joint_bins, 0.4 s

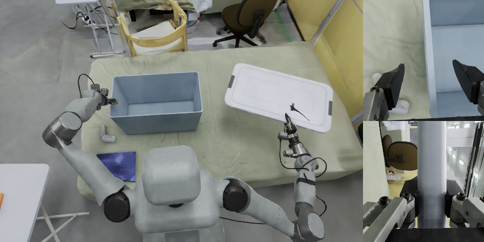R joints -112 35 68 81 -31 29 22, 431 -659 388, 100 -2 0, 0 0 100, 22. L joints 125 56 -47 -69 -143 26 4, 679 375 304, 42 -9 -90, -3 -100 8, 58. Camera -127 -26 1530, 46 -3 -89, -9 -100 -2

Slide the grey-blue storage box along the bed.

128 128 128 128 128 128 128 0 127 131 132 128 125 126 129 0
